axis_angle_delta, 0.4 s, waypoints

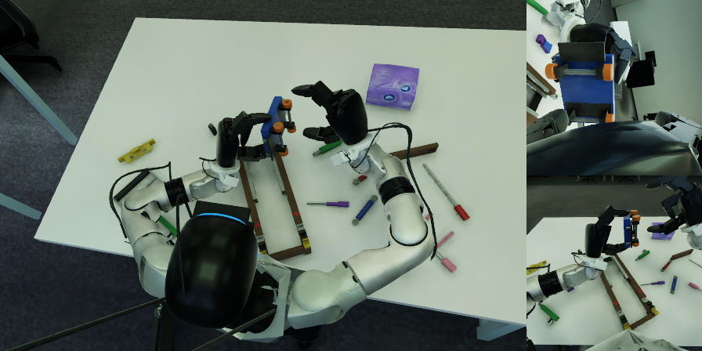R 345 -58 273, 6 97 -22, 24 20 95, 87, tips -35 33 128, -37 134 123, -56 44 53. L 312 1 229, 22 -97 4, 22 9 97, 76, tips 31 39 122, 35 129 124, 53 40 49. Camera -98 -164 902, 42 21 -88, 20 -97 -14

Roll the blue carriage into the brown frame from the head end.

right position: 6.1 -8.8 -1.2; rotation: -0.78 0.38 -0.50 31.2; gripper: 9.3; thumb: 0.0 0.1 0.0; index: 0.0 -0.1 0.0
left position: 3.9 3.1 -4.5; rotation: 0.98 0.12 0.13 29.7; gripper: 3.2; thumb: 0.0 0.0 0.0
